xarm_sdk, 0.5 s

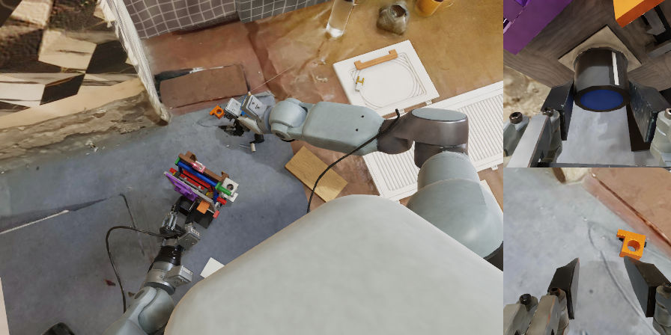R 555 -158 95, 57 36 -74, 56 -82 3, 41. L 370 64 160, 70 -60 -38, -66 -34 -67, 43. Camera 98 18 1202, 25 -15 -96, -52 -85 0
right.set_servo_cartesian([554.7, -157.5, 95.0, 177.4, -42.4, 36.1])
right.set_gripper_position(347)
left.set_servo_cartesian([369.5, 64.3, 159.9, -119.9, -39.7, -110.5])
left.set_gripper_position(357)

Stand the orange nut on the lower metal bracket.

right.set_servo_cartesian([565.7, -173.9, 77.4, 179.0, -43.9, 25.2])
right.set_gripper_position(352)
left.set_servo_cartesian([369.7, 64.3, 159.8, -119.9, -39.7, -110.4])
left.set_gripper_position(247)
